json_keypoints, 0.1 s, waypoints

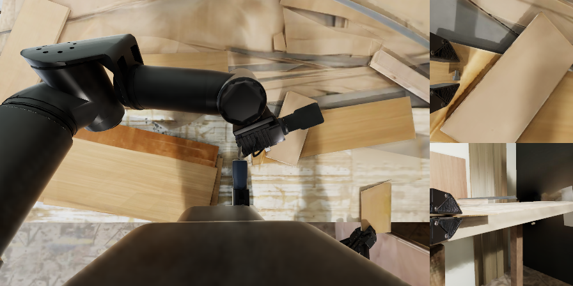R -156 -571 -7, 63 -76 -12, -7 10 -99, 4. L 205 -164 27, 12 -32 -94, -94 -34 0, 31. Camera 146 14 561, 5 -2 -100, 0 -100 2
{"right": {"points": [-232.6, -479.3, 7.8, -155.6, -572.0, 4.9, -157.3, -569.7, -18.8]}, "left": {"points": [190.6, -125.3, 140.3, 180.6, -172.4, 27.4, 228.4, -154.8, 27.4]}}

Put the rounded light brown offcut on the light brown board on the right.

{"right": {"points": [-234.0, -477.4, 52.8, -157.0, -569.8, 46.3, -158.7, -567.5, 25.9]}, "left": {"points": [197.1, -106.7, 204.2, 186.8, -154.3, 91.6, 235.4, -136.8, 91.6]}}
